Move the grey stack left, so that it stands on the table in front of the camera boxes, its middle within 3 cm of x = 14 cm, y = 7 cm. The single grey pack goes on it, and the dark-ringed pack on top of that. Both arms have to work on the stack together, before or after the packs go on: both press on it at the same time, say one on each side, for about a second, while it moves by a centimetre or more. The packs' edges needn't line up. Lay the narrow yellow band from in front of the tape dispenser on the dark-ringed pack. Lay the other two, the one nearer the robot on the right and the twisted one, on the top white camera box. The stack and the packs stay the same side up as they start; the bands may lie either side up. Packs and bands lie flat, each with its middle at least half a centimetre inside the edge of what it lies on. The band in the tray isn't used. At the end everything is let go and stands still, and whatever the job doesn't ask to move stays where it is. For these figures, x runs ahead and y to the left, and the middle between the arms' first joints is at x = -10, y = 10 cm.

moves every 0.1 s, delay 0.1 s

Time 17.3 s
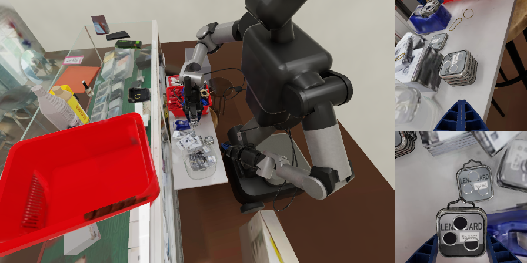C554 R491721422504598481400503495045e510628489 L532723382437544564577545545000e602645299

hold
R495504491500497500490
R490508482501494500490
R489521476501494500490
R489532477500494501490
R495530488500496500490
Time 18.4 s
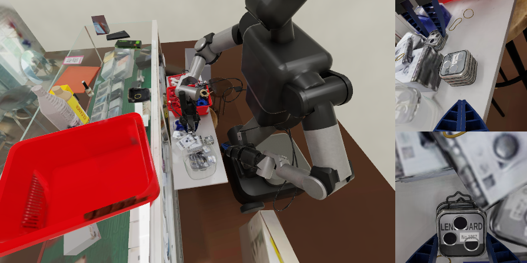C554 R486735413505598482401503485045e509635477 L532723382437544564577545545000e602645299

hold
hold
R500501500500500500514
R500500500500500500514
R500503500500500501511
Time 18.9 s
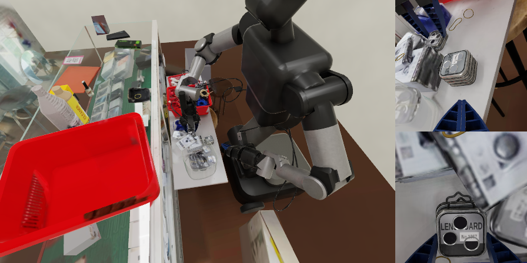C554 R486735413505598482401503485056e509636477 L532723382437544564577545545000e602645299

R500507500
R502507500500500501500
R501505501
R501502500
hold
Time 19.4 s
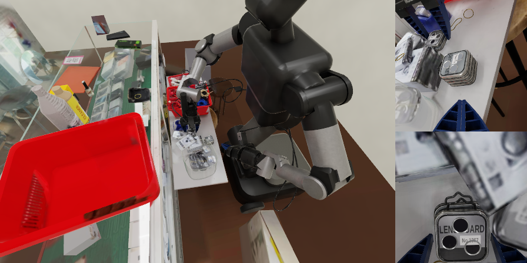C554 R486738414504598483401501485057e510637477 L532723382437544564577545545000e602645299

hold
hold
R500500499499501500460
R500500499499501500460
R500500501500500500460
R500500501500500500460
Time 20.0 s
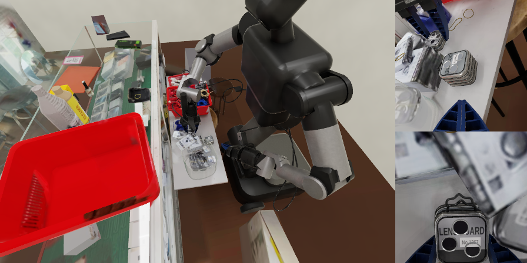C554 R486738413504598482401501485045e510636477 L532723382437544564577545545000e602645299

R500500500500500500460
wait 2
R501487501
R502475503
R509463512500504501490
R518458522500508501490
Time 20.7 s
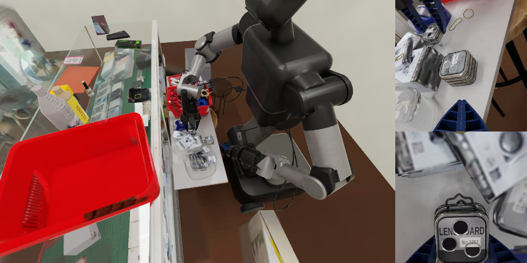C554 R488729416503598482401501488045e510633482 L532723382437544564577545545000e602645299

R519468523499506500490
R515477518499504500490
R508488509
R502496502
hold
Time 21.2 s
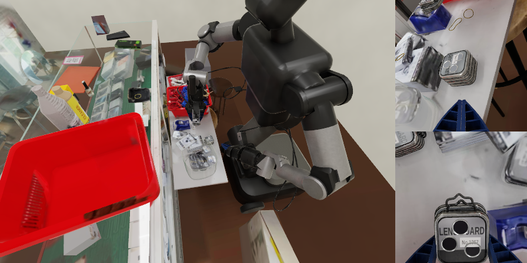C554 R494719424502598482400501495045e513627493 L532723382437544564577545545000e602645299

hold
R507500491500510500490
R514501484500519500490
R526502470499530500490
R531503464499541500490
R538503457498545499490
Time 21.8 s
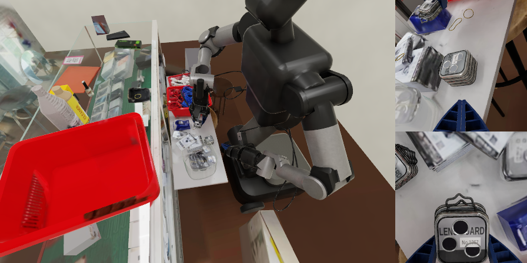C554 R501720415492598484409499541045e517636486 L532723382437544564577545545000e602645299

R539503457498546498490
R538508459498541498490
R535513463499538499490
R523519478500522499490
R513521490499506498490
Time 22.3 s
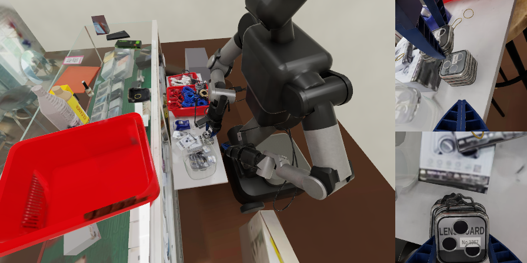C554 R517725397484598490457502590045e528654469 L532723382437544564577545545000e602645299

R502516500
R501510500
R500504499
hold
hold
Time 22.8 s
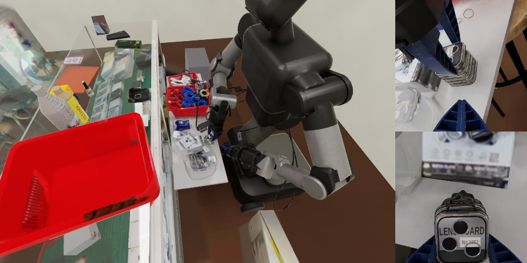C554 R517729397485598491458502591045e531656467 L532723382437544564577545545000e602645299

hold
R500500500501500500514
R500500500501500500511
R500490500500500500509
R500479500
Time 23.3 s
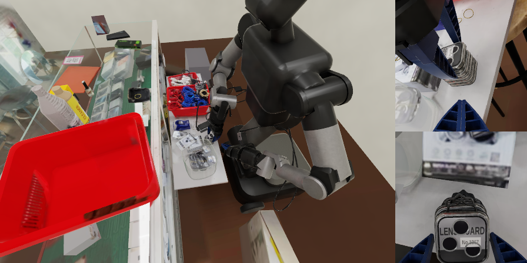C554 R518728397485599492458501591055e529655468 L532723382437544564577545545000e602645299

R487476511500498501500
R476479522500495501500
R464495536500493501500e480476537
R459509540500491501500e484474541
R455515547502492502500
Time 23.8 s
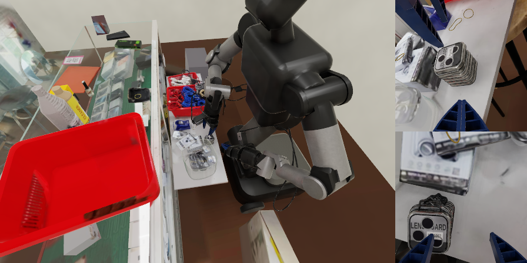C554 R506723409486598489447502585055e524648478 L532723382437544564577545545000e602645299

R457515546501492501500
R466522538501494500500
R473529530502497500500
R489526515
R497520507
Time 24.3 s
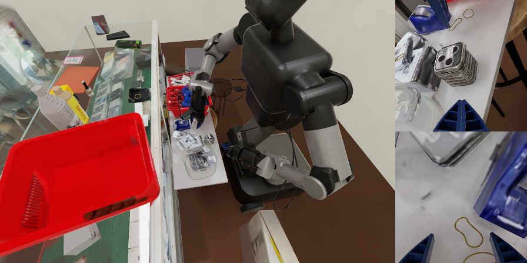C554 R491734425486598489439501579055e522641488 L532723382437544564577545545000e602645299

R501513500
R501509501
R500504500
hold
hold
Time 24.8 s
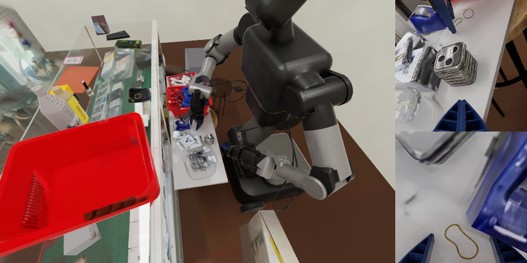C554 R491738425487598489439501579055e523642487 L532723382437544564577545545000e602645299

hold
R501501500500500500460
R501501500500500500460
R502501500500500500460
R502501500500500500479
R500499501500500500484
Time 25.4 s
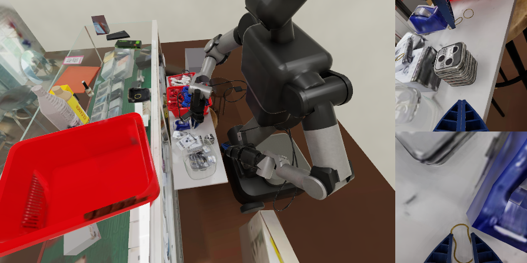C554 R491738425486598489439501579017e523642488 L532723382437544564577545545000e602645299

R500499500500500500484
R500499500500500500484
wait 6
R501489498
R503478495
R514472478
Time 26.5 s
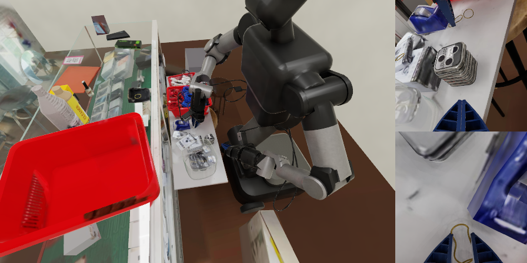C554 R492734424487599489439500579017e523643486 L532723382437544564577545545000e602645299

R525471464
R535474451
R536479449
R536485452
R533489456
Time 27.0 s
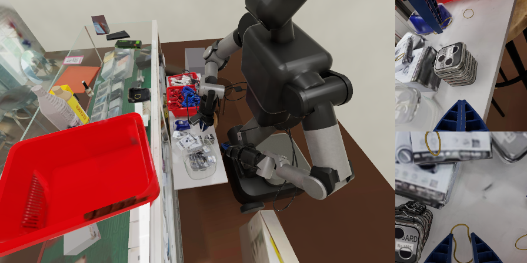C554 R507722404486598489440500580017e522647476 L532723382437544564577545545000e602645299

R522499470
R513508482
R504510495
R503508498
R501505500
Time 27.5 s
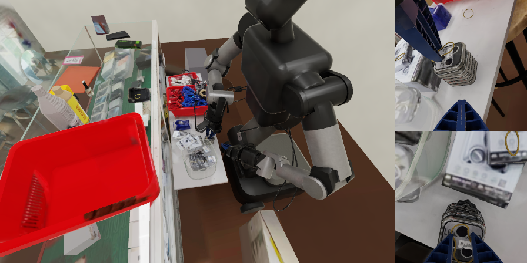C554 R513724395486598489439501579017e523651467 L532723382437544564577545545000e602645299

R502502500
hold
hold
R501501499499500500526
R501501499499500500526
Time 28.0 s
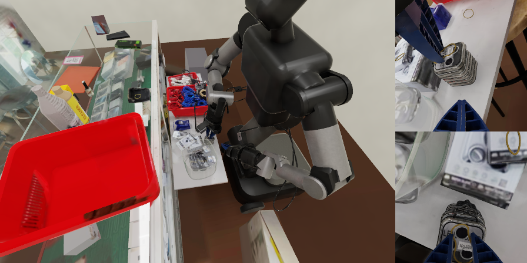C554 R514724395486598488439501579023e522651468 L532723382437544564577545545000e602645299

R498493505500495500519
R495486509501490500500
R487491520502476501500
R483499529502464501500
R480506537503460501500
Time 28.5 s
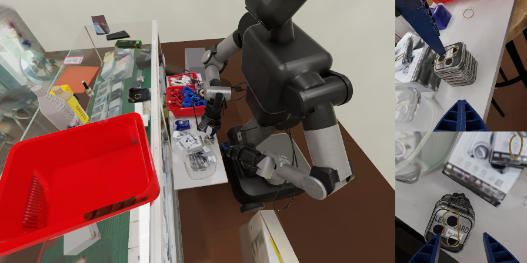C554 R511722403492599486415500553042e518645474 L532723382437544564577545545000e602645299

R481509537503458501500
R480511537504458501500
R480512537504458501500
R479512537504458501500
R480513538504459501500
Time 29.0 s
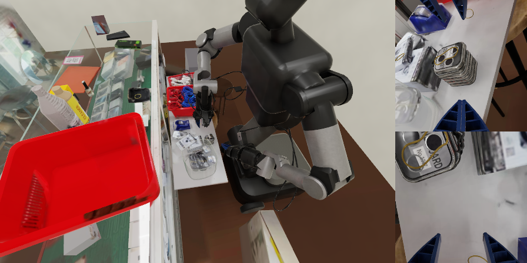C554 R503727420502599489404499473042e510631485 L532723382437544564577545545000e602645299

R481517534503464501500
R483521531503469501500
R489519521502482501500
R494516511501493500500
R498511503
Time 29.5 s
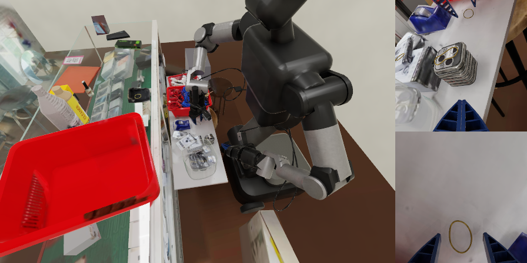C554 R496736433505600494426500432042e508626487 L532723382437544564577545545000e602645299

R500508501
R501504500
R501502500e496497497
Re496496497
hold
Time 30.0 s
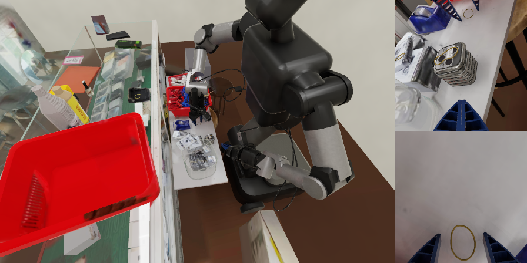C554 R497738433505600495427500432042e508626486 L532723382437544564577545545000e602645299

hold
hold
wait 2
R500500500500501500460
R500501500500500500460
R500501500500500500474
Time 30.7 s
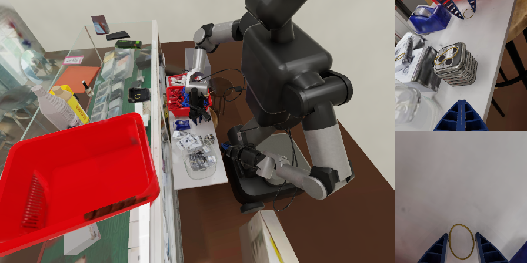C554 R497738433505600494426500432021e507626486 L532723382437544564577545545000e602645299

R500500500500500500480
R500500500500500500480
R500500500500500500480
R500490499
R499481498500501500490
R492474480500508501490
R487471465500515501490
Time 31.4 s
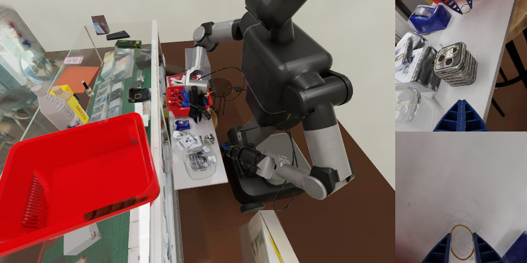C554 R496732432505600496422501437021e505624484 L532723382437544564577545545000e602645299

R484473449498518501490
R481478446498520500490
R480480445499521500490
R479480446499522501490
R483485451499519501490
